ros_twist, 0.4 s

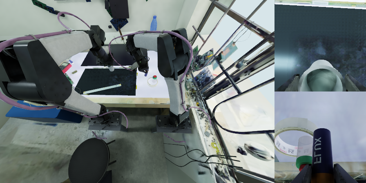R 349 -50 107, 9 -37 -92, 99 10 6, 21. L 354 216 164, 41 2 -91, 6 -100 0, 43. Camera -88 -11 546, 50 4 -87, 4 -100 -3

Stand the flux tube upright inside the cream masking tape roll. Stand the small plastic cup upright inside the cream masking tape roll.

right_twist: {linear: {x: -0.003, y: -0.015, z: -0.001}, angular: {x: -0.12, y: -0.01, z: 0.08}}
right_gripper: {position: 0.018}
left_twist: {linear: {x: 0.000, y: 0.000, z: 0.000}, angular: {x: 0.00, y: 0.00, z: 0.00}}
left_gripper: {position: 0.041}
